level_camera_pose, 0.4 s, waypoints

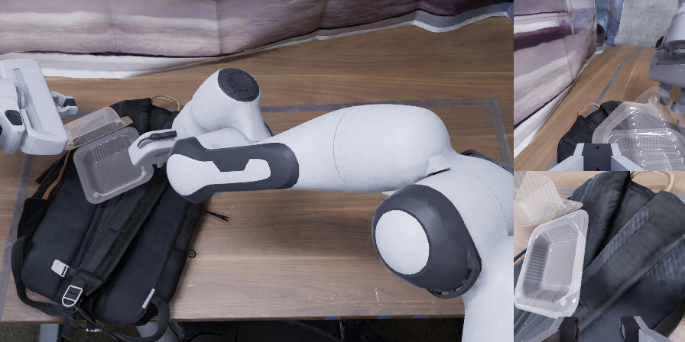R -160 1000 552, -47 88 2, 82 43 39, 30. L -346 924 625, 74 57 36, 44 0 -90, 0. Camera 1136, 0 88 47, 100 0 0
R460750388453588502582543539030 L414731406574557536544500410000

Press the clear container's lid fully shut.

R465747385453588502581543539030 L417733405
